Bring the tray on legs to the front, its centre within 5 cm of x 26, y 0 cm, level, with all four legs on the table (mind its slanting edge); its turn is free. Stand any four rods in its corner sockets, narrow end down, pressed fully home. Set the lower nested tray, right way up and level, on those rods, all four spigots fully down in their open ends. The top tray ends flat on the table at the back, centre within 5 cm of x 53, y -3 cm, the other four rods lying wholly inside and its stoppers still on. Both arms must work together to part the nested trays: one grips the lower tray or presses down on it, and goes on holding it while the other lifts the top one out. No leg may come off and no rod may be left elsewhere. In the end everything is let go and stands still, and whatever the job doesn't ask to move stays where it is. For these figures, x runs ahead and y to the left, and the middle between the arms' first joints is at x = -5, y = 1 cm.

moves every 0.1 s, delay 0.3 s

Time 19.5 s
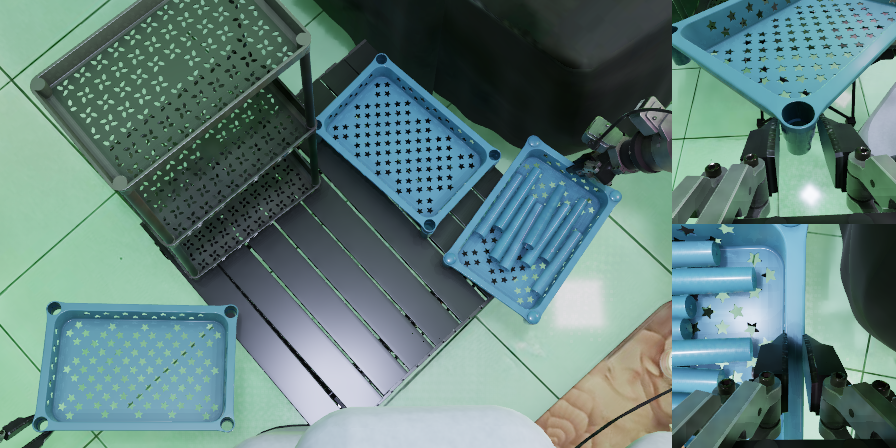C576 R603832357464592516560510580012e635716268 L399791251554565553571497430024e409690157

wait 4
R500501499499499500514
R500501499499499500513
R499500500500500500510
R497498503
R497497503
R498497503
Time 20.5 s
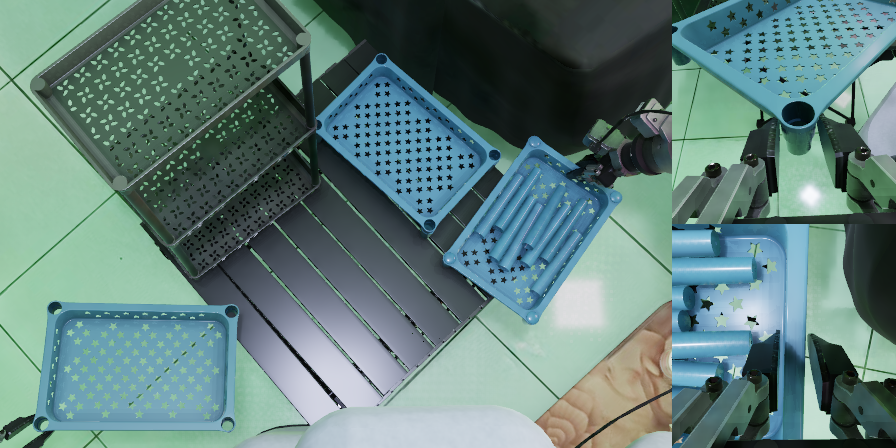C576 R604833356464592515560510580022e634716268 L400791251555565553571497430024e409690157

R498497503
R495481503
R492466502
R476457503503492497500
R459458499505483495500
R451467498506480495514
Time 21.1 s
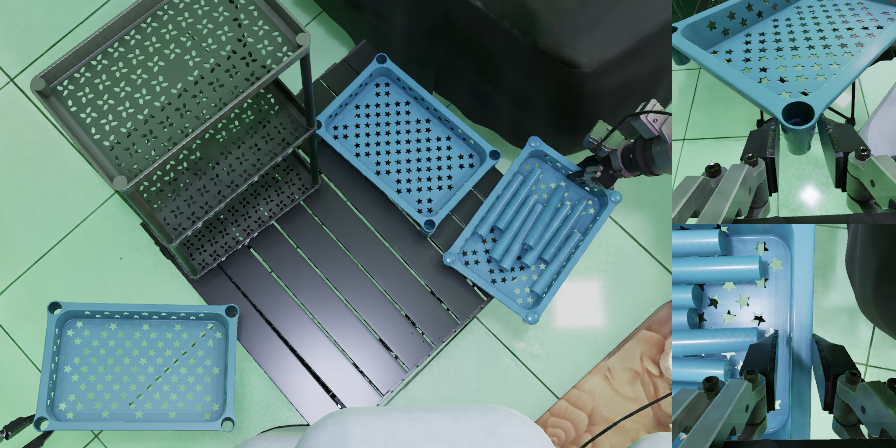C576 R604830354465593514560510579023e636714267 L400791251555565553571497430024e409690157

R458476496505481495514
R473486498503488497510
R476492499502488497500
R475496497503484495500
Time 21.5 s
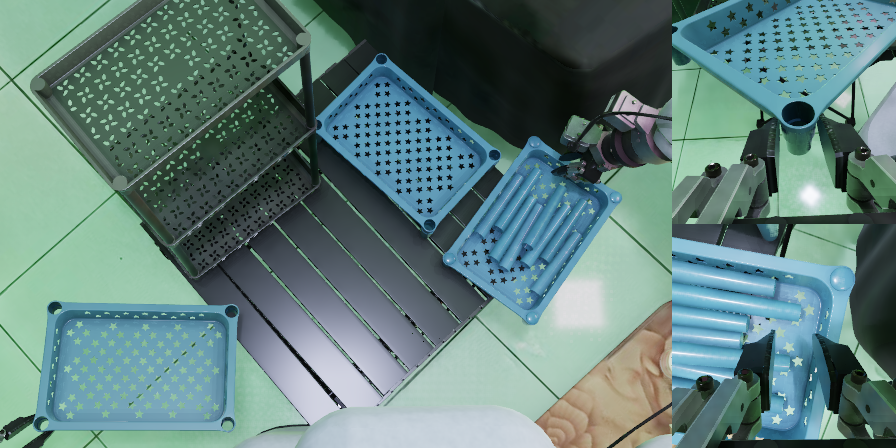C576 R592817352470595513543501590031e640707265 L400791251555565553571497430024e409690157

R465495497504480495500
R467495496503480495500
R467495496502480495500e490505514
R469496497502481495500e490505514
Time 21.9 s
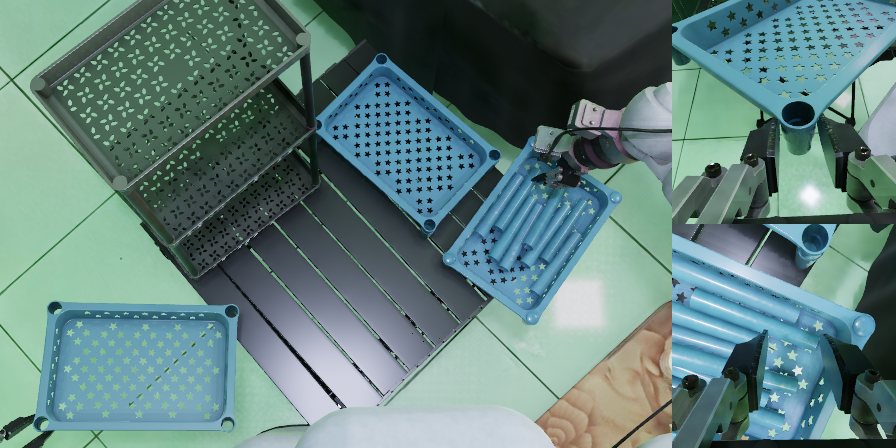C576 R583816350475596511523495597037e639706268 L400791251555565553571497430024e409690157

R466496497502481496500
R468496496502480495500
R479495499501488497500
R482496499501490498500
